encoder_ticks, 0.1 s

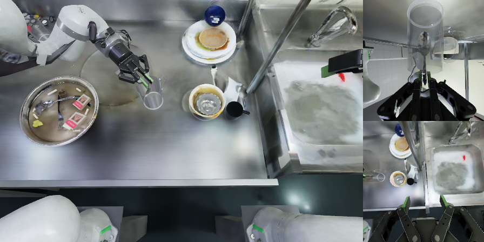R joints -3 -63 -8 -161 -4 125 -5, 343 -362 379, 47 1 -89, -2 -100 -2, 88. L joints 31 48 -36 -94 -26 87 -42, 491 123 151, -63 -70 -35, 73 -68 4, 19. Camera 74 3 699, 43 -1 -90, -1 -100 0
2016,1326,1956,217,2004,3467,1992,88,2400,2594,1634,979,1756,3037,1567,19

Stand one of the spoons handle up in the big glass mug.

2016,1326,1956,217,2004,3467,1992,88,2391,2617,1631,1007,1770,3014,1584,0
